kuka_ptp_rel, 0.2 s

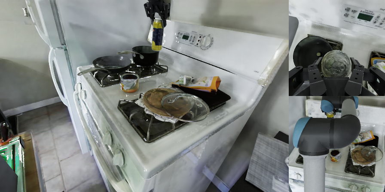R joints -171 -59 69 -122 -88 -5, 758 270 276, 36 9 -93, 25 -97 0, 54. Camera 256 -346 350, 49 68 -54, 83 -55 5

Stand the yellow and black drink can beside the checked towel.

PTP_REL {A1 -2.66, A2 -3.38, A3 7.66, A4 -4.07, A5 -0.19, A6 0.10}
GRIP(13.5)
